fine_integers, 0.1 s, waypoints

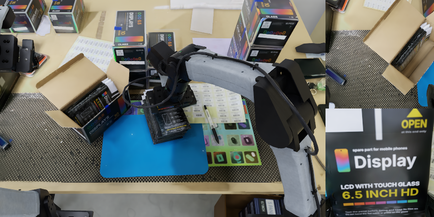R 342 10 61, 14 15 -98, 32 -94 -10, 92. L 273 358 313, 48 2 -88, 2 -100 -1, 98. Camera -129 24 731, 57 0 -82, 2 -100 1
34181,988,6056,-29682,-4810,-2513,9198,27267,35835,31303,-30287,-341,-7760,9820

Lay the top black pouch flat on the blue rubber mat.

33150,2035,8789,-29665,-4811,-2619,8629,27263,35833,31306,-30287,-340,-7761,9820
